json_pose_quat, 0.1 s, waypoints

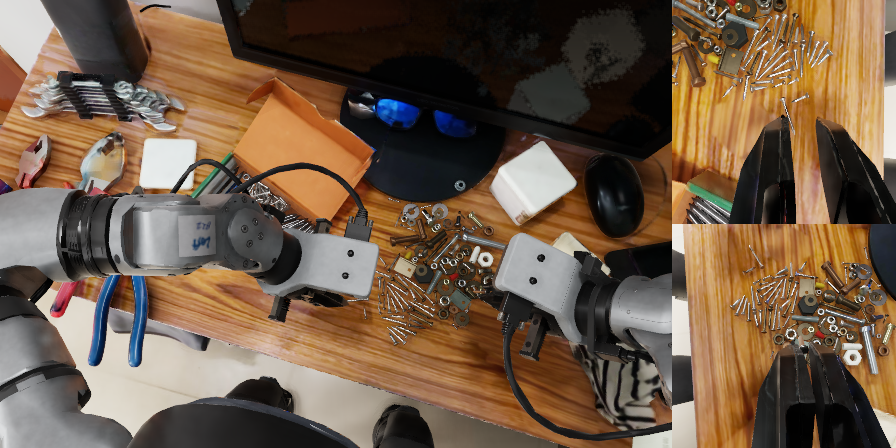R 243 -122 107, 8 62 -78, 99 -13 0, 4. L 211 18 67, 1 -58 -81, -100 -5 2, 14. Camera 110 -4 669, 27 8 -96, 28 -96 0
{"right": {"position": [0.243, -0.122, 0.107], "rotation": [0.220, -0.709, -0.622, -0.247], "gripper": 0.004}, "left": {"position": [0.211, 0.018, 0.067], "rotation": [0.220, 0.693, -0.652, 0.215], "gripper": 0.014}}

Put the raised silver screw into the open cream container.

{"right": {"position": [0.274, -0.166, 0.102], "rotation": [0.152, -0.742, -0.631, -0.164], "gripper": 0.000}, "left": {"position": [0.212, 0.026, 0.048], "rotation": [0.151, 0.747, -0.627, 0.159], "gripper": 0.015}}
